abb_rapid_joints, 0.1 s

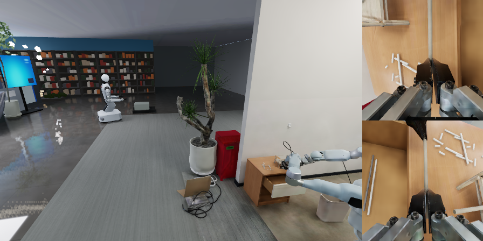R joints 40 65 -93 71 66 1 -27, 670 60 417, 35 70 -62, 91 -9 41, 3. L joints -29 -44 63 -92 -5 34 47, 672 145 430, 61 -17 -77, -77 12 -63, 3. Camera -629 1500 1481, 93 -20 -32, -22 -98 0
T_ROB_R: MoveAbsJ [40.0,65.0,-92.5,71.0,66.1,0.5,-27.0], vmax, fine, tool0;
T_ROB_R: g_MoveTo 3.3;
T_ROB_L: MoveAbsJ [-29.0,-43.8,63.0,-91.5,-5.3,33.8,46.5], vmax, fine, tool0;
T_ROB_L: g_MoveTo 3.2;

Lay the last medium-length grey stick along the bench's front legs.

T_ROB_R: MoveAbsJ [37.3,58.5,-89.4,75.6,68.0,-1.9,-24.5], vmax, fine, tool0;
T_ROB_R: g_MoveTo 0.0;
T_ROB_L: MoveAbsJ [-32.0,-51.0,65.5,-84.9,-4.2,29.1,53.3], vmax, fine, tool0;
T_ROB_L: g_MoveTo 0.0;
